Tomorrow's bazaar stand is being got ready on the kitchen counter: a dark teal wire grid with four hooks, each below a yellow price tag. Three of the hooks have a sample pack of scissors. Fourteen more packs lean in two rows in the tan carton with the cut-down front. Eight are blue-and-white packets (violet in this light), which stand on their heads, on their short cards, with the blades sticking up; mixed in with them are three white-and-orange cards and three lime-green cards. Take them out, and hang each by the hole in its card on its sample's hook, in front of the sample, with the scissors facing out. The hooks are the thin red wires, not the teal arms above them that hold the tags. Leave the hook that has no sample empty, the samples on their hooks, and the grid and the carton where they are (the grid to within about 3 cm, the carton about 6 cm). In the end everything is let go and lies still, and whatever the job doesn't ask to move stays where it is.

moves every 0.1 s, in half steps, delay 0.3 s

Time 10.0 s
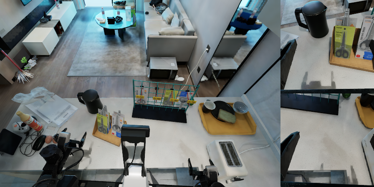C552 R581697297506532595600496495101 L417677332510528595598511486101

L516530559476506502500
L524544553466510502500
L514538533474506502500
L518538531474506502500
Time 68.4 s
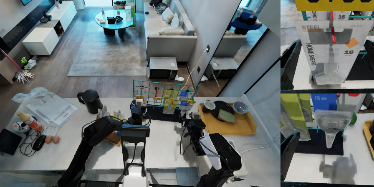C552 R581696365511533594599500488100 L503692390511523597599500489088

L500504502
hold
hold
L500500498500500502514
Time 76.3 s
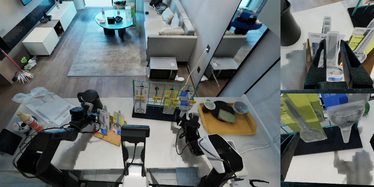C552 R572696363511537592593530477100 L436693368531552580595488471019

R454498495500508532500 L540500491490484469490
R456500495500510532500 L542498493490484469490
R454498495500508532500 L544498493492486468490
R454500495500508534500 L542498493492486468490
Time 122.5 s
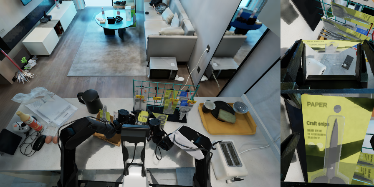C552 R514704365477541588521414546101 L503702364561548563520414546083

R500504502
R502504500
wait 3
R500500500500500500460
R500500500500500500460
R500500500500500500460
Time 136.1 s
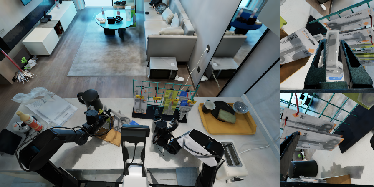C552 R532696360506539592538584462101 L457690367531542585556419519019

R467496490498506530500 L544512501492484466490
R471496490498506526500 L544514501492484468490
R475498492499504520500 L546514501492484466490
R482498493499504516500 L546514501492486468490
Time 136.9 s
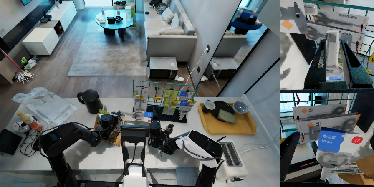C552 R523694357499542591501591458101 L472697367529541587507409541019

R501506516 L520496499
R499506520 L516496499
R499508520 L518496499
R499504512 L510496501
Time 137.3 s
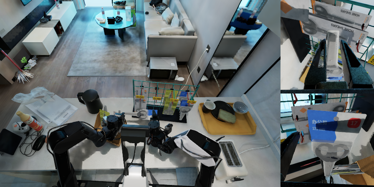C552 R522696359499542591500591458101 L477699367529541587501410543019

R499502512 L510496501
R499502514 L510494499
R499504514 L510496499
R499504512 L508498499
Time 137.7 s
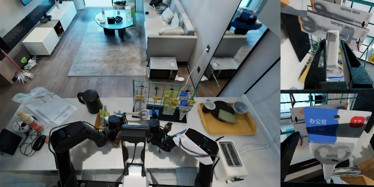C552 R522697362499542591500591458101 L479698367529540587500409542019

R499504512 L504498500
R499502510
R498500506
hold
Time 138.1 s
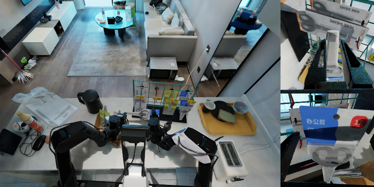C552 R522698364499542591500591458101 L480698367529540587500409542019

hold
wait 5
R500500500500500500460
R500500500500500500460
R500500500500500500460
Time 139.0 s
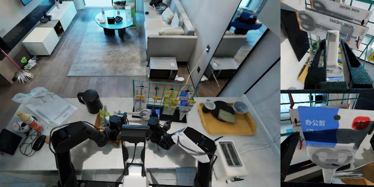C552 R522698365499542591500591458101 L480698366530540587499409542019

R500502498500500500460
R500502498500500500460
R500502500500500500460
hold
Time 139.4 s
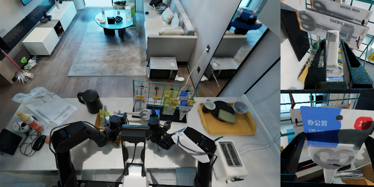C552 R522697365499541591500591459084 L480698366529540587500409542019

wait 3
L500498498500500500540
L498498496498500500540
R512498499499498492490 L485498485498502504540
R524494498501496482490 L470492476500502506540
R536492500502494474490 L464496474505508518540
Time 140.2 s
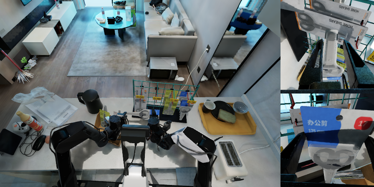C552 R522698365499542591500591458084 L480698366530540587499409542047

R542488501504494470490 L466506478510514529525
R546488501504494468490 L475518488508516534508
R546488501506492468490 L482524493508516534500
R544488501506492468490 L486522499508514534500
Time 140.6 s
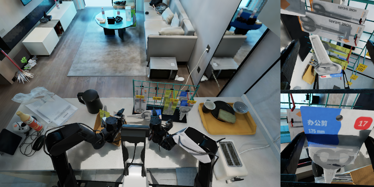C552 R527698365502541591520589459083 L475696363530539587511408537099

R546490501504494468490 L486524499508514534500
R544490501504494468490 L488526499508516534500
R544488501504492468490 L486528497508514536500
R544490501504492468490 L486528497508514536500
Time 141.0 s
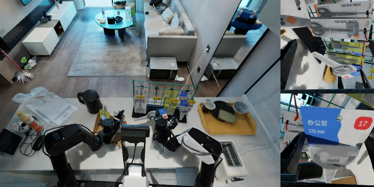C552 R536697365506538592545582463083 L473698362531538587535410527100

R548488501506494468490 L488528497508516534500
R548490501506494468490 L488528497508516534500
R548490501504494468490 L486528499508514536500
R550490501504494468490 L488526499506514534500
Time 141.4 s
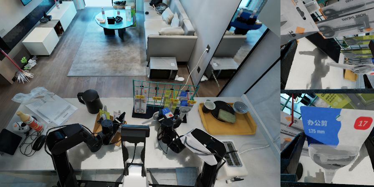C552 R544696365509534594567568469083 L472701362532538587558419514100

R552488500506494468490 L488526497506514534500
R556488500506494468490 L486526497508516534500
R556488500504494468490 L486530497508516534500
R556488500504494468490 L484532497508514536500
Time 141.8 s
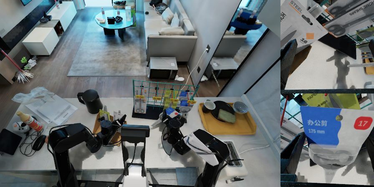C552 R553694365511529595583549475083 L470704363532538587576435501100

R556488500504494468490 L486532497508514536500
R558488500504494466490 L486530497506514534500
R558488498506494466490 L484530497506514534500
R556488500506496472490 L484528497508516534500
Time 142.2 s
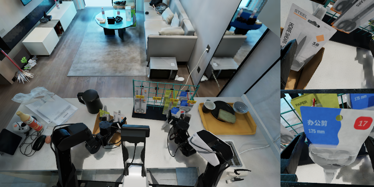C552 R563693366511525596595527482083 L468707363533538586588455486100

R554492502504496474490 L486530497508516534500
R551494507503498482490 L484532499506514536500
R545496509501500490490 L486530499506512532500
R528496506502502494490 L488522499503508520500
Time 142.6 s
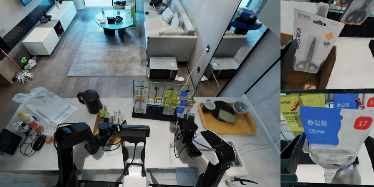C552 R573692366510520598599505489083 L466711363534538586594478473100

R521500509 L490522505501506516500
R515500513 L491518511503506516500
R515500513 L491518513501506514500
R511500513 L491516513499502508500
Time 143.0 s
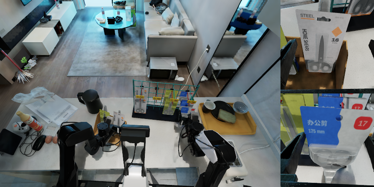C552 R579692367511519598599501489083 L465714363534540585594494466100

R507500516 L493514513
R503500514 L495514510
R503500512 L495514508
R503502512 L495512508
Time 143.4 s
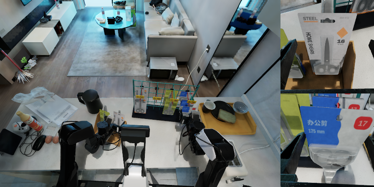C552 R581693370511519598599500488083 L464715366533539586593499464100

R503498508 L494512504
R502498504 L496510500
L496510498
R500496502 L496510496
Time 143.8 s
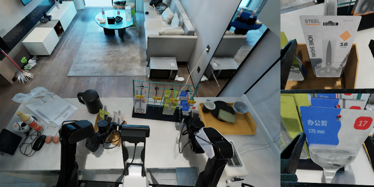C552 R581693371511519598599500488083 L464716368533539586593499464100

R500496502 L496510496
R500496502 L496510496
L498508498
L498506498
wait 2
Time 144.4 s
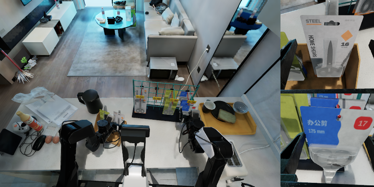C552 R581693371511519598599500488083 L463716368533540585593500464100

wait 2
R502500504 L500502502
R502502506 L502502504
R505506508 L502502506
R505510510 L503502508
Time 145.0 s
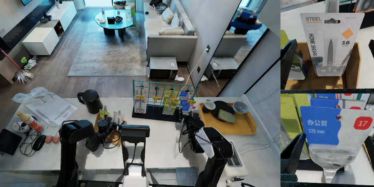C552 R581693372511518598599500488084 L463717368533541585593500464100

R505510514 L503502508
R503508514 L503504508
R503508514 L505502508
R503508514 L505502510
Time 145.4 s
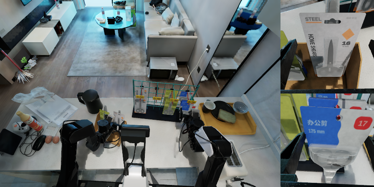C552 R582694374511519598599500488084 L463718369533541585593500464100

R503504514 L505502510
R501502516 L503504508
R501502516 L503504508
R503504516 L503502508
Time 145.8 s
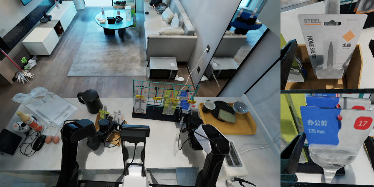C552 R582696377512518598599500488084 L464718370533541585593500464100

R503504514 L503502510500502500500
R503502514 L503502510
R503502514 L503502510
R503504516 L503502508
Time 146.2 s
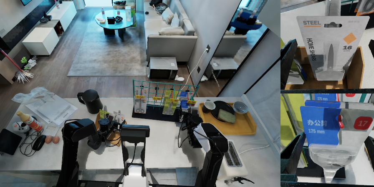C552 R582696379512518598599500488084 L465719371534541585593500463100

R503506514 L502502506
R503506512 L502502506
R502504506 L502502504
R502504502
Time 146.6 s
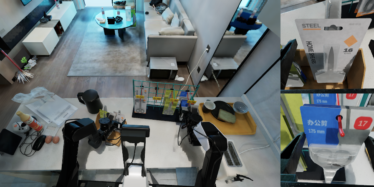C552 R582696382511518598599500488084 L465720373534541584593500463100

R502504500
R500504500
R500504500
hold
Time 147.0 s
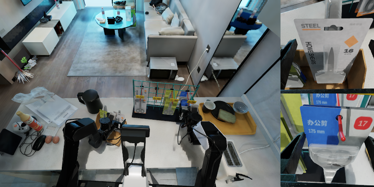C552 R583696383511518598599500488084 L465720373534542584593500463100

hold
hold
R500500500500500500518 L500500500500500498460
R500500500500500500518 L500500500500500498460
R500500500500500500515 L500500500500500500460
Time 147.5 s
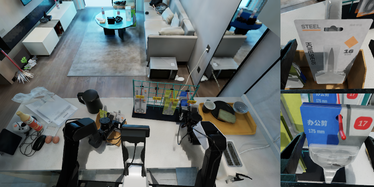C552 R583697383511518598599500488084 L465720373534541585593500463100

L500500500500500500460
L500500500500500500460
hold
hold
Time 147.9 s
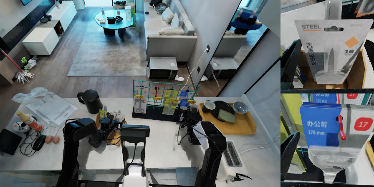C552 R583697383511518598599500488100 L465720373534541584593500463087

R499498492 L493478482
R497496486 L487456463
R497496482 L485438451
R497496480 L485430453
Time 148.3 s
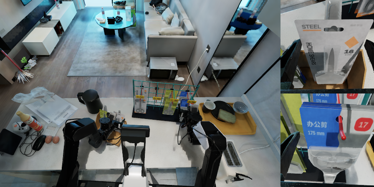C552 R583697383511518598599500488100 L465720372534542584593500462087

R497498480 L485434451
R497498486 L490454469
R495498488 L504448472504500496490
R495496484 L514442469
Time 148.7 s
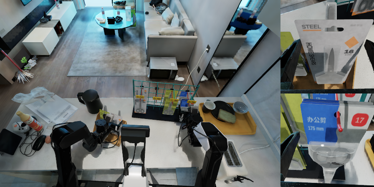C552 R583696379512518598599500488100 L461709363533543584593501463087

R495496482 L522424462506500496490
R497496488 L515442479506498496490
R497498488 L535458490506498496490
R497498484 L556464496504496498490
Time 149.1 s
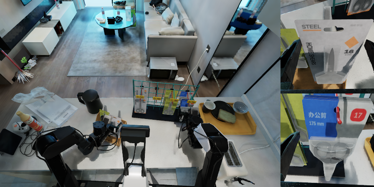C552 R582696377512518598599500488100 L462700357532542585593501464087

R497498484 L570462495504500498490
R495498484 L570464499504500498490
R495498482 L572464501506498498490
R495498484 L562470500504498498490
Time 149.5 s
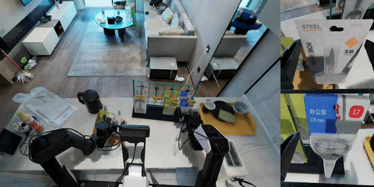C552 R582696375512518598599500488100 L470692356530539587595501467087

R497498484498498500500 L564472502506496498490
R497498484 L567468508508492497490
R497498486498500500500 L556476504506496496490
R497502486496500500500 L553484514510488495490
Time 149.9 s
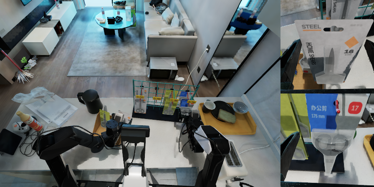C552 R582696372512519598599500488100 L481686357526536590596501472087

R495500484494500500500 L552486531516478497490
R497500482494500500500 L555502542514484495490
R495498482494498500500 L541518549510488497490
R497500484494498500500 L526518552506492498490
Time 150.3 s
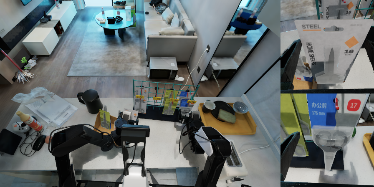C552 R582696370512521597599500488100 L491682361517528594598501482087

R495498486494500500500 L521516549504494498490
R497498492 L512508529
R495498492494500500500 L512504525
R497500492494500500500 L512504529502498500490
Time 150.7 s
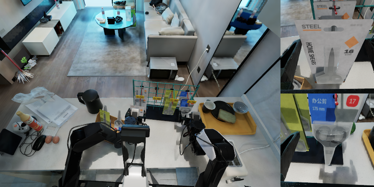C552 R581696367512525596599500488100 L498686370512524596599501487087

R498496494 L508500526
R498496494496498502500 L507506520
R498500494 L507504520
R498494496498500500500 L503502520
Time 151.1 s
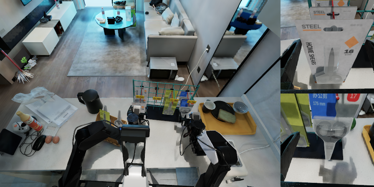C552 R581696366512528595599500488100 L500687375511523597599501489087

R498498498 L501500512
R498496498 L501500510
R498498496498500500500 L503500512
R498498494 L503502514
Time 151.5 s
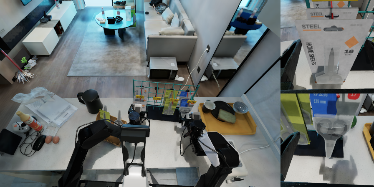C552 R581696365511531595599500488100 L501688378511523597599501489087

R498498496496500500500 L503502514
R498498496 L503502512
R498496498 L500502506
hold
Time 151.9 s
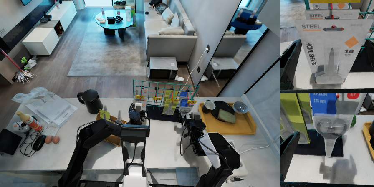C552 R581696364511533594599500488100 L501689380511523597599501489087

hold
hold
hold
hold
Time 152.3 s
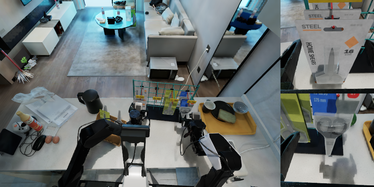C552 R581696364511533594599500488100 L502690381511523597599501489087

hold
L500500504
L500502506
L501506508
L503510510
L503510512
L501508512
L501508512
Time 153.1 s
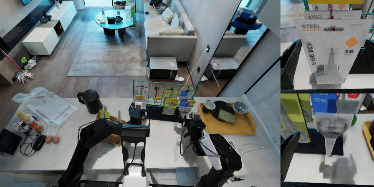C552 R581696364511533594599500488100 L502690382511523597599501489087

L501508514
L503508514
L501506514
L501504514
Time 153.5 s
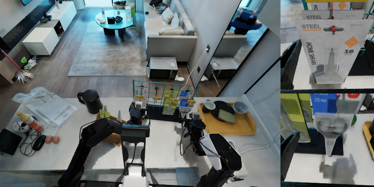C552 R581696364511533594599500488100 L502692384511523597599501489087

L501502514
L501500514
L503502514
L501502516
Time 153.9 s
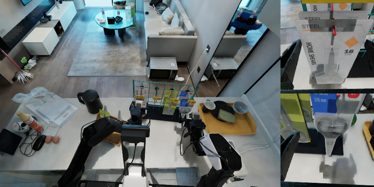C552 R581696364511533594599500488100 L502692387511523597599501489087

L501504514
L501504512
L503504512
L502504506
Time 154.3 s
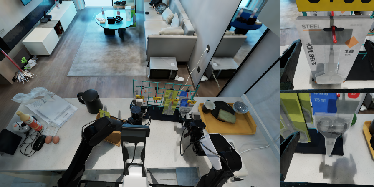C552 R581696364511533594599500488100 L502693390511523597599501489087

L500504502
hold
hold
L500500498500500500514
